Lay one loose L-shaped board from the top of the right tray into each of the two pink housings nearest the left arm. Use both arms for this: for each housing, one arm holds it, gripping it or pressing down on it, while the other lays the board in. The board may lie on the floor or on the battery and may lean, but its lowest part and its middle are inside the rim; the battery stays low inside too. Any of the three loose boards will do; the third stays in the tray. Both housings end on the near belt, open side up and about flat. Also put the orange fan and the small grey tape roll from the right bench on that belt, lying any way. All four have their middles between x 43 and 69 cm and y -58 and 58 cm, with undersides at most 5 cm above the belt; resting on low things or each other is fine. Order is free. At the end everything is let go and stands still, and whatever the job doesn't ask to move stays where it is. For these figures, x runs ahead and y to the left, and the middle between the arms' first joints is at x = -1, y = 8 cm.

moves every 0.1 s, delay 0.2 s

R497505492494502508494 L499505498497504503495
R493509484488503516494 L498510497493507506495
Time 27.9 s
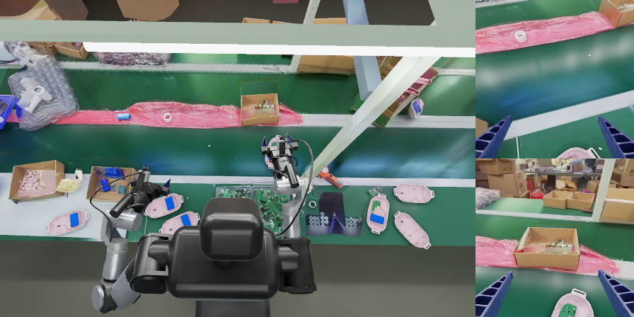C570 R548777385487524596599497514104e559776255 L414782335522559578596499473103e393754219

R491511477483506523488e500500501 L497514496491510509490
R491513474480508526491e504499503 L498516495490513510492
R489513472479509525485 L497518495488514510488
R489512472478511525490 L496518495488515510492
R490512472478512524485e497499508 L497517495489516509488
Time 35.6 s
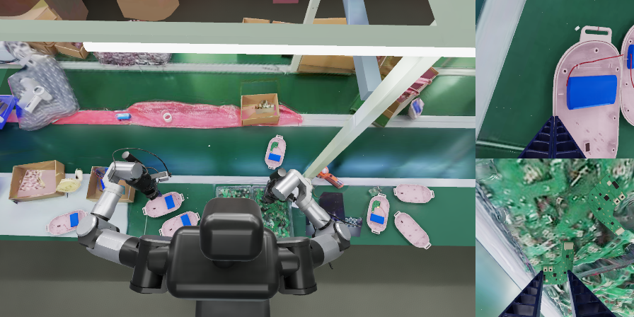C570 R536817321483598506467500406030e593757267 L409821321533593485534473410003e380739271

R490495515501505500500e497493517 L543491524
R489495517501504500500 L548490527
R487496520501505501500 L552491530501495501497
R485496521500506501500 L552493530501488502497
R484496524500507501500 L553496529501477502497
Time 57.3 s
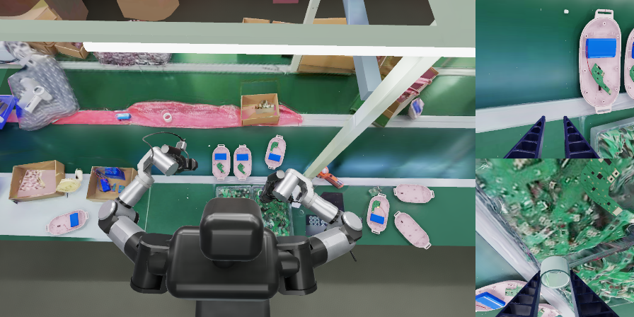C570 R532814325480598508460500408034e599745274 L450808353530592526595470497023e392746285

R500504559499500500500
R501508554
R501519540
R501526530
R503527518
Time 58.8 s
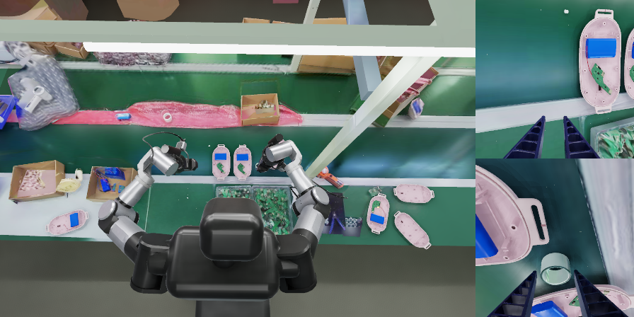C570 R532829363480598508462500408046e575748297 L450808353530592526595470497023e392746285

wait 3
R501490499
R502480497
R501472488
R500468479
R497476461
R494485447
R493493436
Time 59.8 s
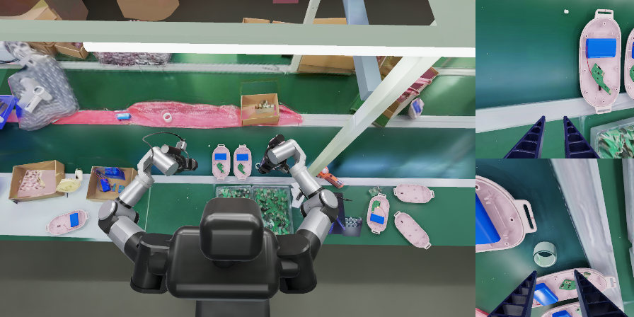C570 R533818357481598508461500408046e582746292 L450808353530592526595470497023e392746285

R492493435e522513462
R495494434e519512460
R497494434
R512495438
R522495440
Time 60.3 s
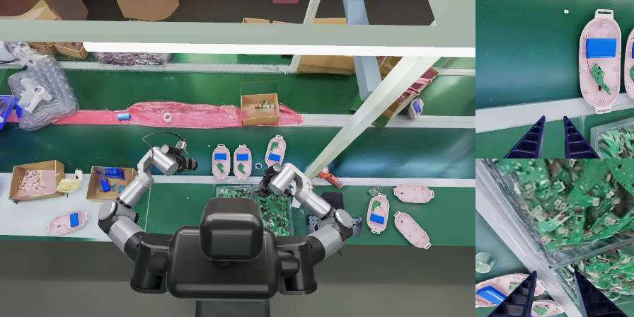C570 R530814325481598508461500408046e596749273 L450808353530592526595470497023e392746285

R540495453
R550496463e532459443
R561498479e525452450
R564498488
R561499498505489497500
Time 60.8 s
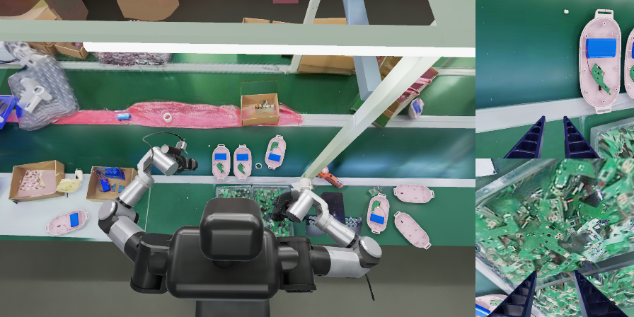C570 R547812300480598508463500407046e611736248 L450808353530592526595470497023e392746285

R554500500510475496500
R550500501512470495500
R551500501512470494500e499479481
R549499502511470494506e498490482
R550499505512469493506
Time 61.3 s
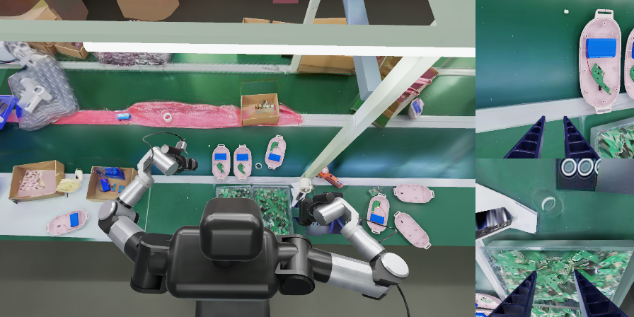C570 R572812298480597514495513401046e616714235 L450808353530592526595470497023e392746285

R549499511513469492510
R547499515513470492507
R544498523512470492510
R541498527512470491507
R536498532512470490510e501515514
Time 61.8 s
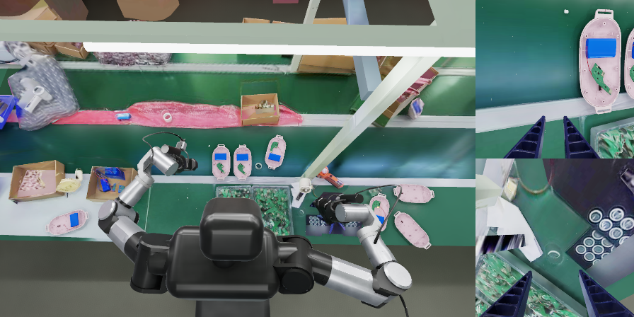C570 R598811302482595525560531426059e615712230 L450808353530592526595470497023e392746285

R532499535512470489507
R526498540512470489510
R524498541512471488507
R522498542512471488510
R521498542511470487507
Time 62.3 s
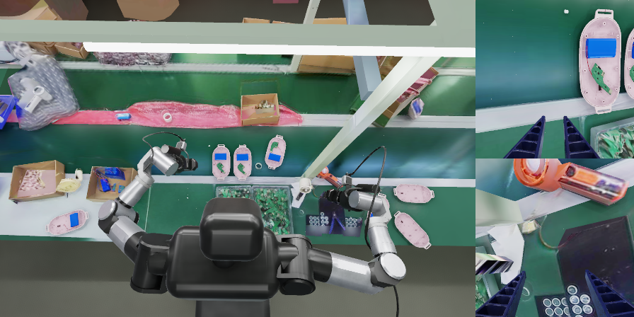C570 R615810319484592535595524480074e616719239 L450808353530592526595470497023e392746285

R514500542510472487500
R507502541510475488500
R497505535506486494500
R492505530502497499500
R490505522
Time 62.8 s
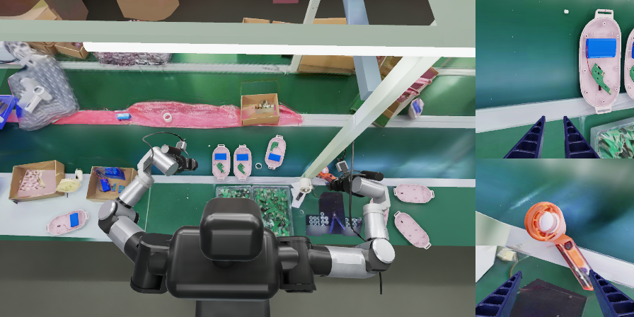C570 R623810338485589543595501531082e614727250 L450808353530592526595470497023e392746285

R490504516
R494503507
R497501502
hold
hold
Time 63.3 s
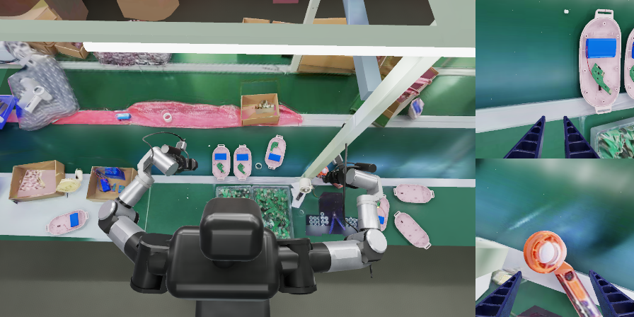C570 R620812349485588545594499533082e612731259 L450808353530592526595470497023e392746285

hold
R494504503498501504489
R488506506497501509489
R487510510497500510493
R491513510497500508500
R493514509498501505500
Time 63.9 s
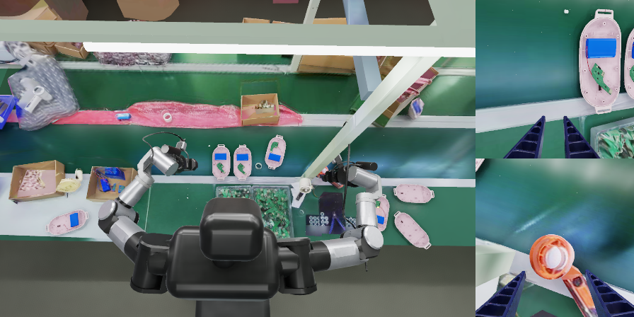C570 R617814350478588542594508533072e610734263 L450808353530592526595470497023e392746285

R495513507
R496510505
R497507505
R499503503500500500460
R500501501500500500460
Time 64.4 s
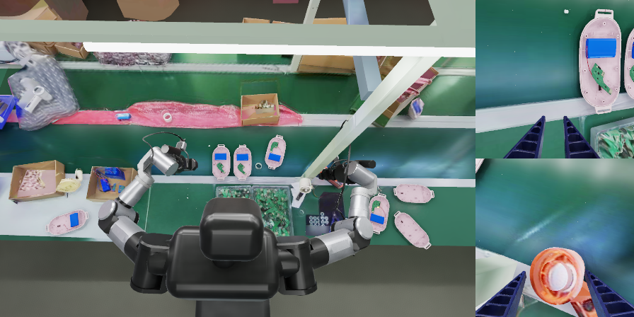C570 R614821353473587540594514532072e605738271 L450808353530592526595470497023e392746285

R500500501500500500460
R500500501500500500460
R500500500501500500460
R502496501
R504491501
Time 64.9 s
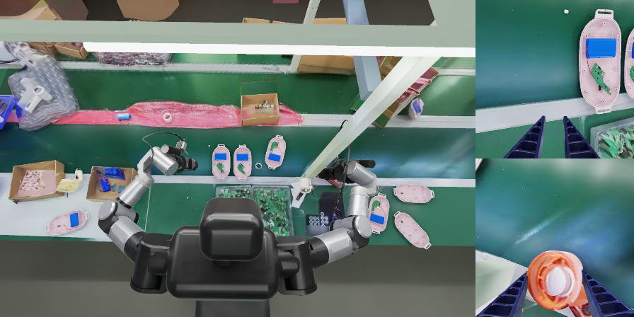C570 R614821354473587540594514532063e605738272 L450808353530592526595470497023e392746285

R507486502
R507484504
R504490503
R502495502
R500498501
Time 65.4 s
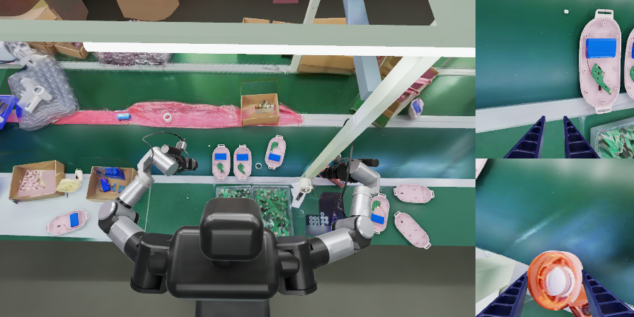C570 R616817354473587540594514532063e606736272 L450808353530592526595470497023e392746285

R500498501
R500498502
R500498502
R500498501
hold
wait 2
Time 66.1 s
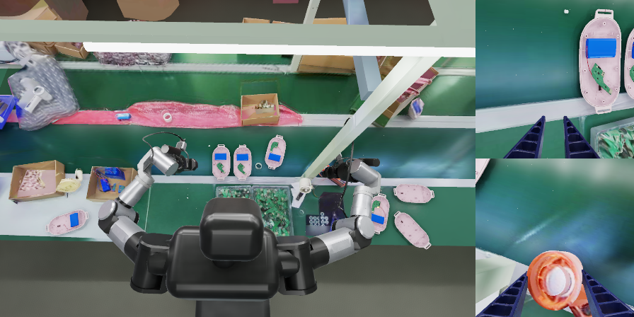C570 R616816354473587541594514532063e606736272 L450808353530592526595470497023e392746285

hold
R504496507500502500490
R507492514501505500490
R508490525503513500490
R508492530504519500490
R503497532506518500490
R499502531506517501490
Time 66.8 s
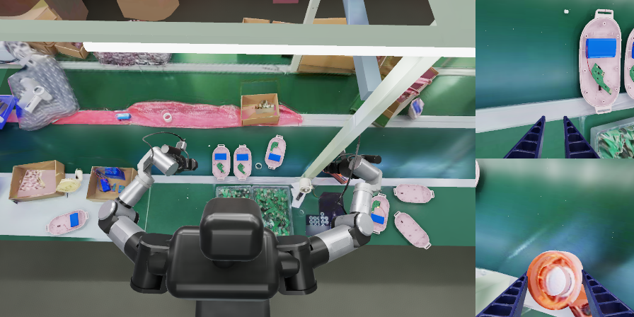C570 R619814359477586545597514522063e605735274 L450808353530592526595470497023e392746285

R497510522504511501490
R497513516502505500490
R500514507
R500511505
R501507502
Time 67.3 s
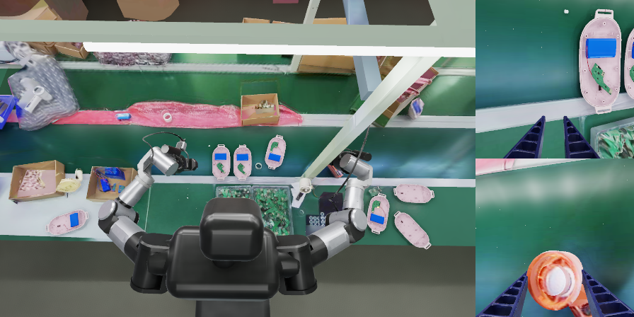C570 R620816373489582556599514499063e601738279 L450808353530592526595470497023e392746285

R499503501
hold
hold
R500501500500500500517
R500501500500500500517
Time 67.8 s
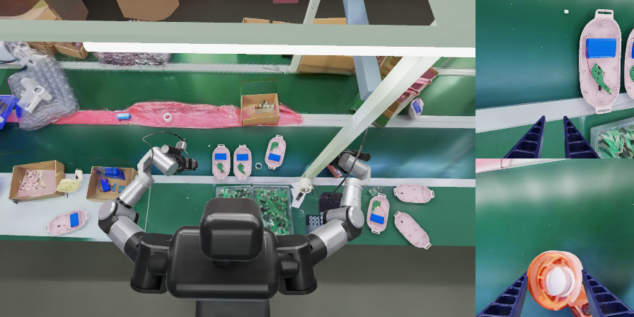C570 R620818374490582556599514498063e600739281 L450808353530592526595470497023e392746285

R500500500500500500515
hold
hold
hold
hold
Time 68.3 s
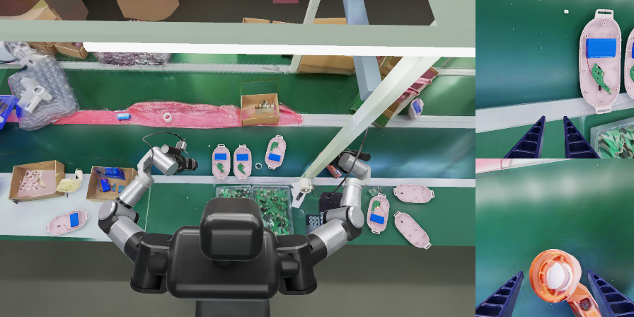C570 R620818374490582556599514498079e600738280 L450808353530592526595470497023e392746285

R501495497
R501489493
R503481489
R503476487
R505471486
R506469486
R506470488
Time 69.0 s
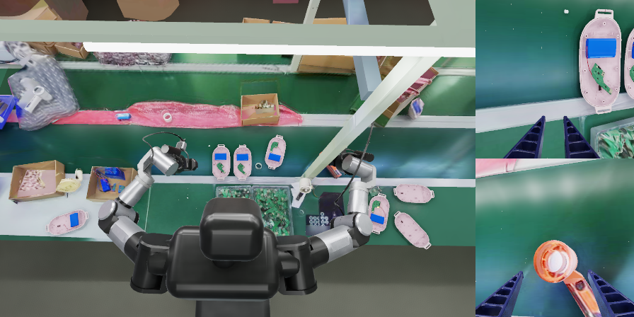C570 R621810369490582556599514498079e605735273 L450808353530592526595470497023e392746285

R506474490
R506479492
R506482494
R503490496
R501496499
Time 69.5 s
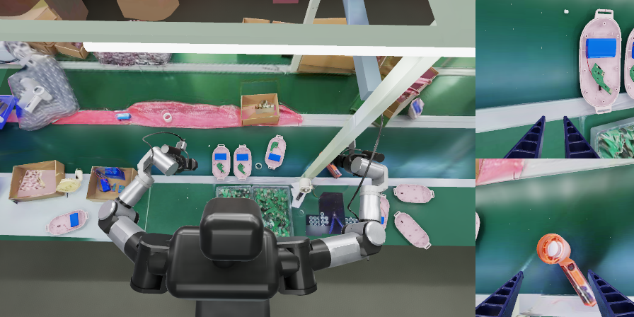C570 R624797364490582556599514498079e611729266 L450808353530592526595470497023e392746285

hold
hold
hold
hold
hold
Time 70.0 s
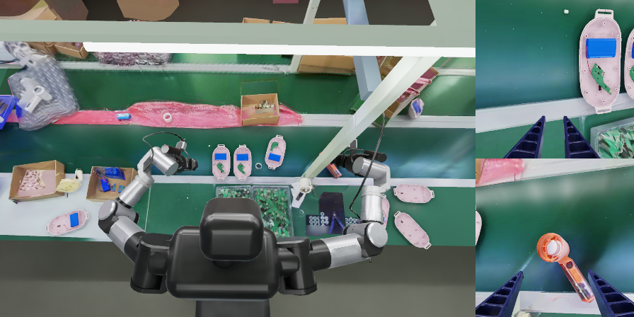C570 R624795363490582556599514498079e612727265 L450808353530592526595470497023e392746285

hold
hold
hold
hold
hold
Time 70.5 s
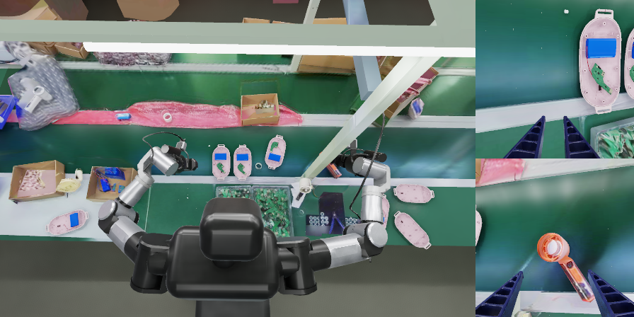C570 R624795363490582556599514498079e612727265 L450808353530592526595470497023e392746285

hold
hold
hold
hold
hold
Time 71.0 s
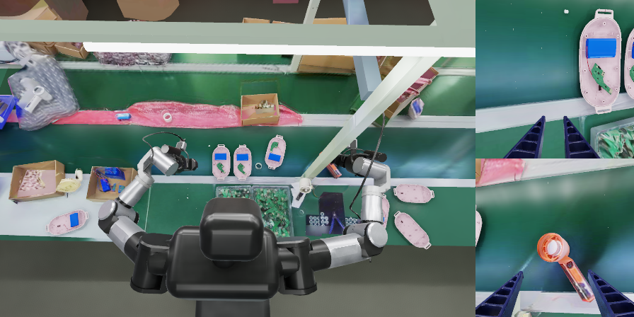C570 R624795363490582556599514498079e612727265 L450808353530592526595470497023e392746285

done
